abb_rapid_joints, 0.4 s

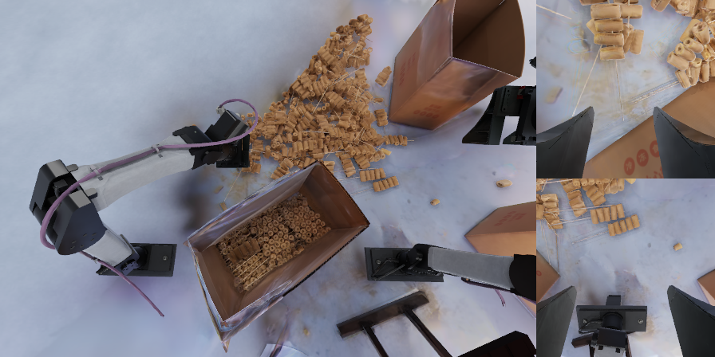R joints -11 86 111 -88 -6 -9, 274 -457 416, 46 2 -89, 0 -100 -2, 87. L joints -44 111 80 -35 -6 -42, 303 109 167, 37 -21 -91, -6 -98 20, 56. Camera 53 6 830, 28 1 -96, 2 -100 -1
T_ROB_R: MoveAbsJ [-11.1,86.3,111.1,-88.2,-6.0,-9.4], vmax, fine, tool0;
T_ROB_R: g_MoveTo 87.0;
T_ROB_L: MoveAbsJ [-44.4,111.0,80.1,-35.1,-6.2,-42.0], vmax, fine, tool0;
T_ROB_L: g_MoveTo 56.3;

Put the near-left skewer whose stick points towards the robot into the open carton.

T_ROB_L: MoveAbsJ [-43.4,114.4,77.4,-28.6,-5.1,-43.6], vmax, fine, tool0;
T_ROB_L: g_MoveTo 56.0;
